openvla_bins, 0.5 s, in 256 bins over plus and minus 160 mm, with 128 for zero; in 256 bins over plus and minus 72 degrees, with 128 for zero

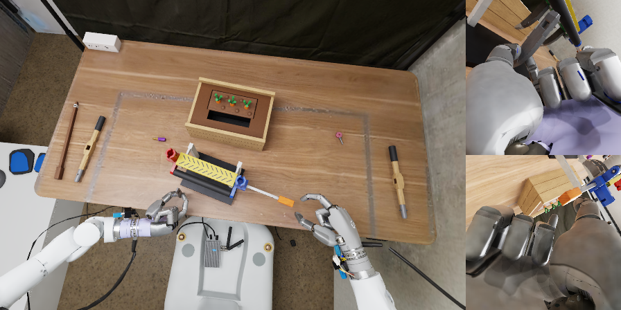R 195 150 685, -78 -20 60, -44 85 -28, 34, tips -65 -138 231, -60 -181 231, -30 -142 132, -10 -145 128, 10 -152 121. L -172 128 796, 47 -87 15, 88 44 -18, 6, tips -50 165 210, -50 180 213, -24 158 120, -4 160 116, 15 166 107. Camera 882, 0 -27 -96

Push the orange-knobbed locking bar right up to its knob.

121 126 134 128 128 128 98 128 128 128 128 128 128 128 128 128 128 128 128 128 128 128 128 128 128 128 128 128 0 128 128 128 128 128 128 128 128 128 128 128 128 128 128 128
